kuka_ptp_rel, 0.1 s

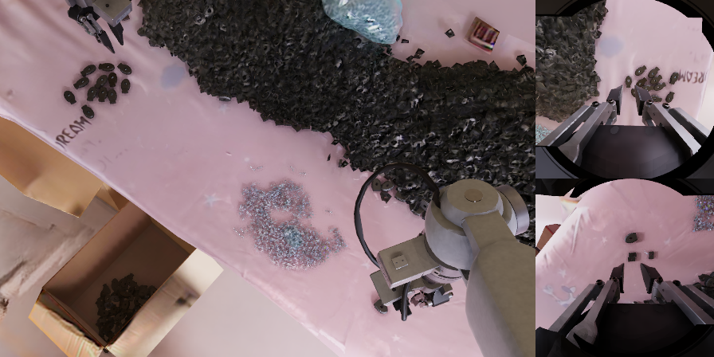R joints 24 49 -79 83 -6 11 -67, 503 -212 46, 0 0 -100, 58 82 0, 30. L joints -21 -45 72 -39 -20 -14 75, 585 457 77, 0 -19 -98, -100 3 0, 23. Camera 189 -161 953, 35 24 -91, 57 -82 0

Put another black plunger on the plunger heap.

R: GRIP(30.6)
L: PTP_REL {A1 -0.08, A2 -0.02, A3 0.26, A4 0.00, A5 -0.18, A6 -0.02, A7 -0.06}
L: GRIP(23.3)
